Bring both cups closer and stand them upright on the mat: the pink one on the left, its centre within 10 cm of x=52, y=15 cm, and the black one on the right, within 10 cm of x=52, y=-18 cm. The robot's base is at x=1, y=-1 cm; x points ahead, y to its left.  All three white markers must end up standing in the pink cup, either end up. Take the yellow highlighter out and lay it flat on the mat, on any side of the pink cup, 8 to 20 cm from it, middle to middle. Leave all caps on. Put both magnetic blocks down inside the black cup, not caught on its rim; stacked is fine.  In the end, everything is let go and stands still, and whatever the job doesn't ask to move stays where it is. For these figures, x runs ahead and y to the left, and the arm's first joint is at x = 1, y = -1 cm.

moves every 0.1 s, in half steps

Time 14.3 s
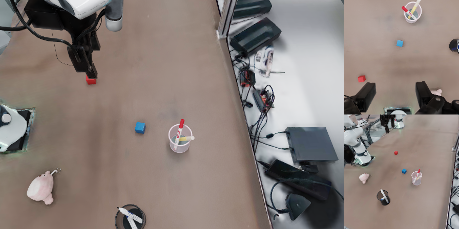C563 R453605339495600501507501400065e338545338

R515524493500504500460
R533548486501508498460
R558586473501514498460
R576614464501520498472
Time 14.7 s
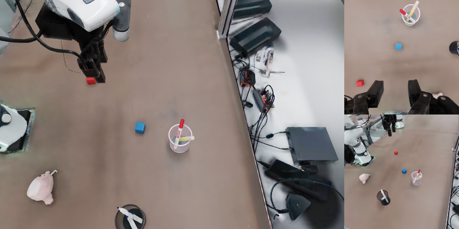C563 R457612336496600501504501400035e341546338

R588632459501524498484
R595638459503526499500
R597638460503526499500
R596634461504528497500
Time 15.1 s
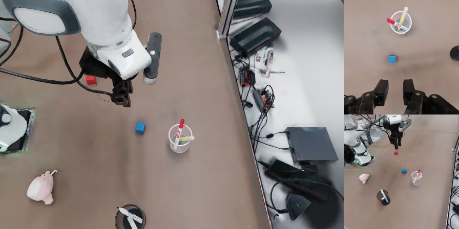C563 R470633329497600500493500400024e353548337

R598630462504528497500
R600626463506528497500
R603624463506528497500
R606622460505528496500
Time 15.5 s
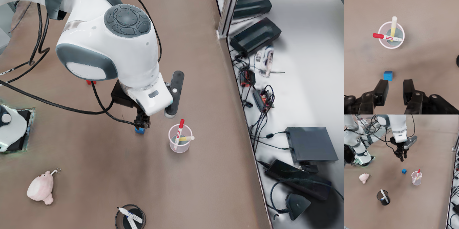C563 R481652324499600502483501401024e366553336

R609622459504526497500
R610622462504526497500
R602608467504524497500
R593592471504522497500
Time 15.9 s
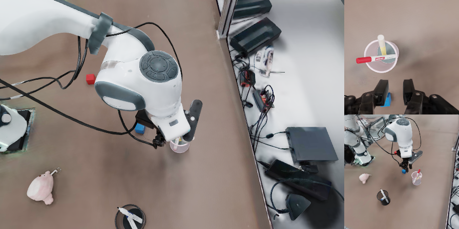C563 R495673318500600502471502404024e382564335

R569554483504516497500
R548522492504510497500
R530496498504508497500
R521484500504506497500
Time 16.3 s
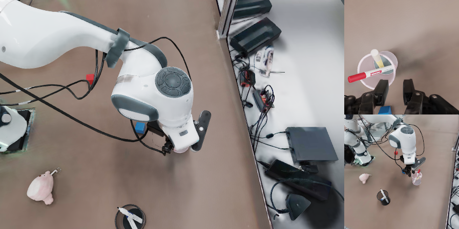C563 R500680316500600502468502405024e389570334

R515484501504506497500
R511488501505506498500
R506492501
R502496501
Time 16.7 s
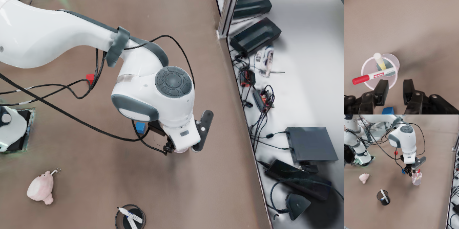C563 R502678316502600504466504406024e389570334

hold
hold
R503504504
R503504504
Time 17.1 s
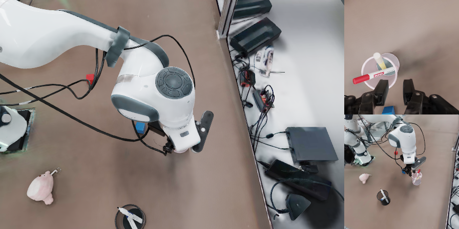C563 R502678316501600504465504406024e389570333

R503504504
R502502501
hold
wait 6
R505526503
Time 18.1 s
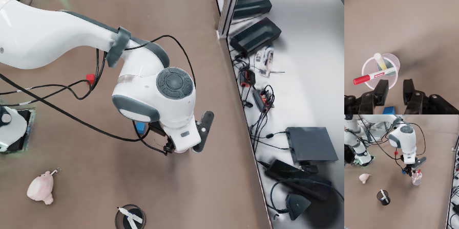C563 R502678316501600504465505406024e389570333

R511554504
R513578505
R514592503
R511580501
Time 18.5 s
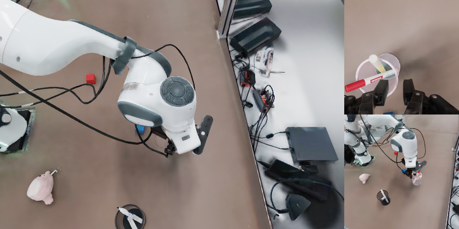C563 R502688317500600505465504406024e392574333

R506562501
R504536500
R502516501
hold
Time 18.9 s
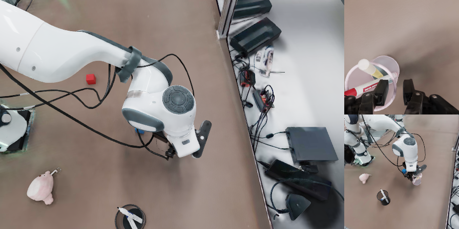C563 R502695317500600504465504406024e395577333

hold
hold
hold
hold
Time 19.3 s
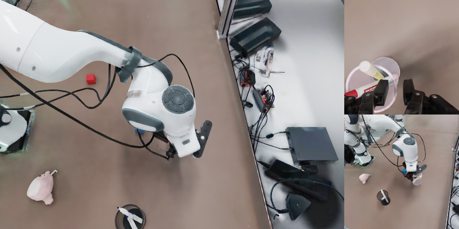C563 R503695317501600504465504407024e395577333

R496500500
R493500501
R490498501
R492498502500498500476
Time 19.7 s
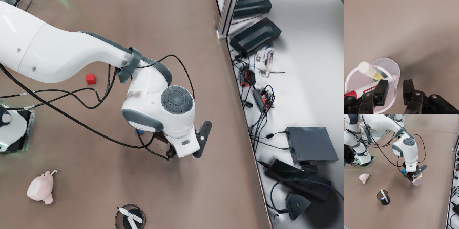C563 R503696317501600504465504407024e395577333

R493496501500498500476
R495494502500498500476
R497492501500498500488
R497494501
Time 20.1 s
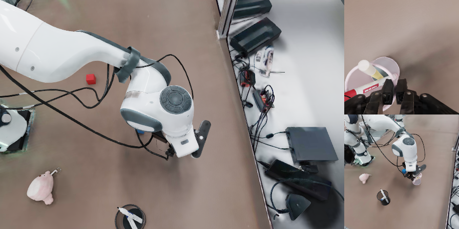C563 R502696317501600504465504406003e394576333

R500496500
R491470509
R482444515
R452442551
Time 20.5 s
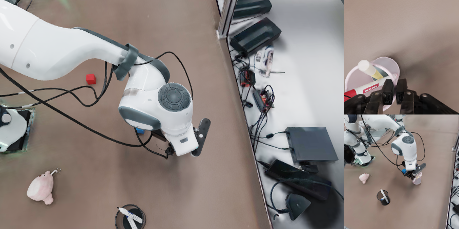C563 R502693318502600505465505406003e393575333

R422450585
R395470613
R383488627
R378500627495504502497
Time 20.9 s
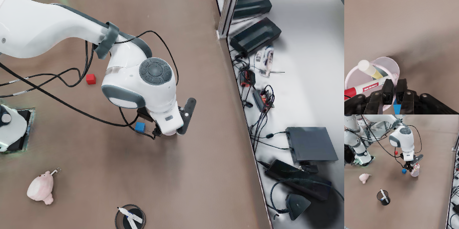C563 R492687332501600507468507406003e384565338

R377502620495506502497
R379500614493506501497
R383496609494506499497
R387494607494504499497
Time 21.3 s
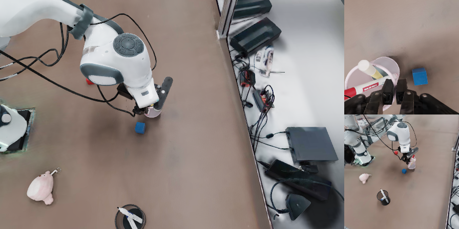C563 R472689355500600507467507406003e371556344

R387494607494504499497
R398500599492504498497
R406508592493506496497
R439522558495506497497
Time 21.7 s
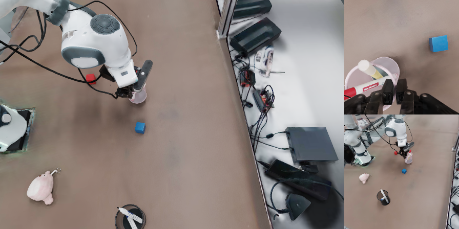C563 R455690372500600506468506405003e362552346

R469532528495506497497
R495530502495506497497
R511524492495506497497
R517516493495506497497
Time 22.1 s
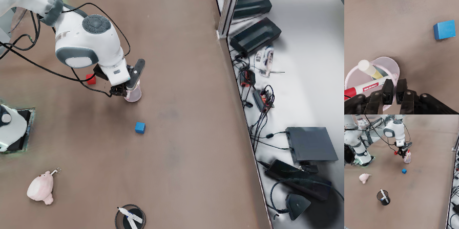C563 R450693375501600506468506405003e361551347

R519512494496506498497
R521510495496506500497
R521510495496506500497
R521510495496506500497
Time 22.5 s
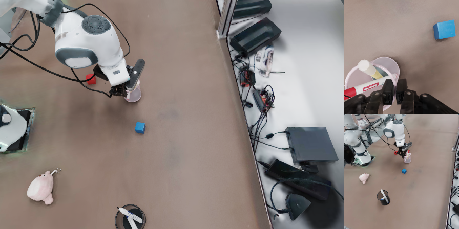C563 R450694375501600506468506406003e361551347

R521510495496506500497
R521510495
R520506497
R517504498
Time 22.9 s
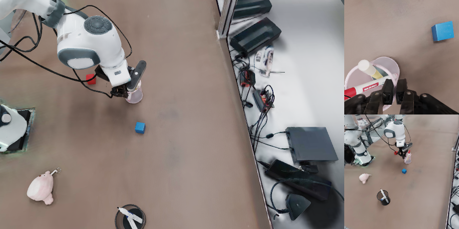C563 R452695374501600504465504406003e362552347

R512502500
R504500502
hold
R496496503
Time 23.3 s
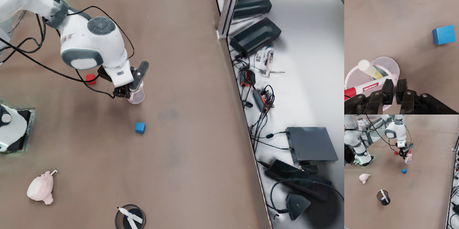C563 R454696374501600504465504406003e364553348

R495496502
R495496502
R496496500
R496496500
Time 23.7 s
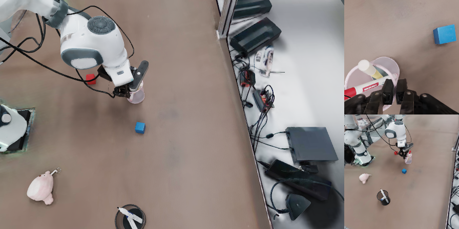C563 R453696374501600504465504406003e364553348

R496496498
R496496498
R496496498
R496496500
R496496500
R496496500
R497496501
R497496501
R497496501
R498496499
R498498499
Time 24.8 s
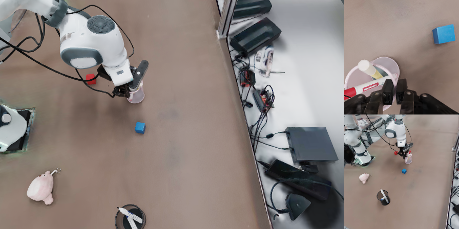C563 R453695374501600504465504406003e363552348

hold
hold
R496502498
R496502498
R496502498500500500521
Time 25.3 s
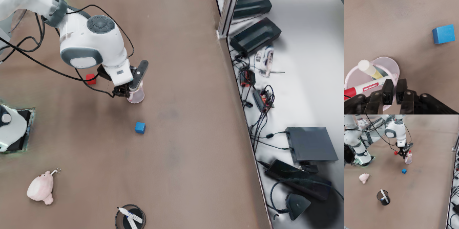C563 R453695374501600504465504406003e363552348

R498502499500500500521
R496470498498500499521
R493440496499500497512
R504422502492506489500
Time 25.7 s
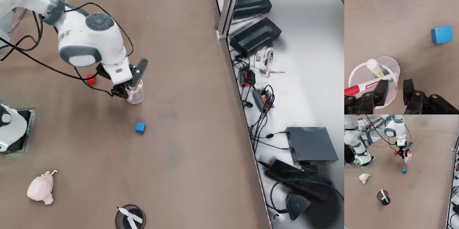C563 R453691374502600503465503406024e361551347

R513412509485514481500
R522428521478522470509
R526448532475526463509
R531470540475528459509
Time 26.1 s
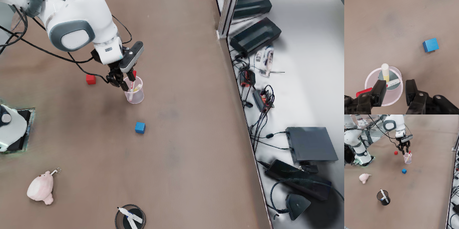C563 R458679376517598488455497411033e353548346

R536486542476526457500
R535496540482522463500
R533502536486518467500
R527508526493510480500
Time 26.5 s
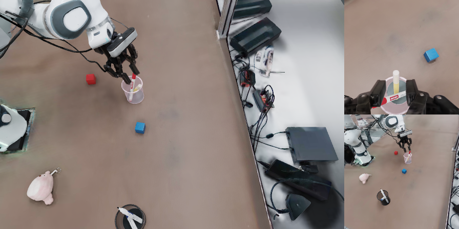C563 R461675380535590475444499417033e351548348

R520516518498506492500
R516518513
R515520510
R515520510
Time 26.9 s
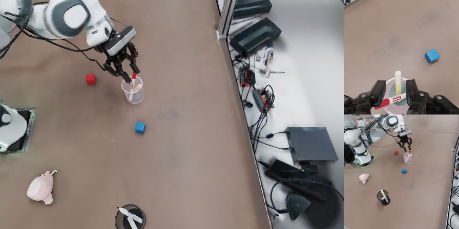C563 R461675381537589474443500418033e352548348

R515520510
R515518510
R515512510
R511508508
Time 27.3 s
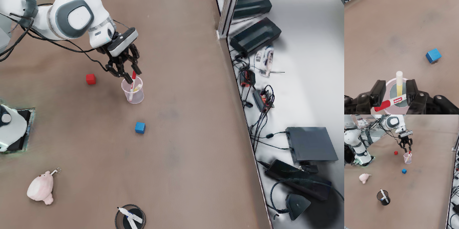C563 R463678381536589473442499418033e354549349

R506502506
R501498503
R498494499
R496494498
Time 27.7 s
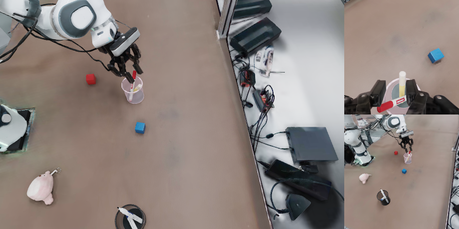C563 R464678382536589473443499418033e355550350

R497494496
R497494496
R497494496
R496494498
R496494498
R496494498
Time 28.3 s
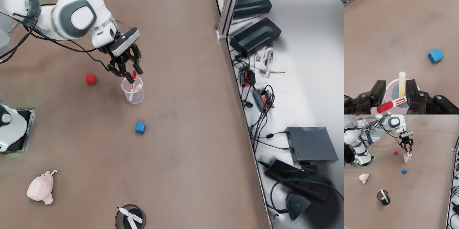C563 R464678382536589473442499418033e355550350

R496496498
R495498497
R494500499
R494502499
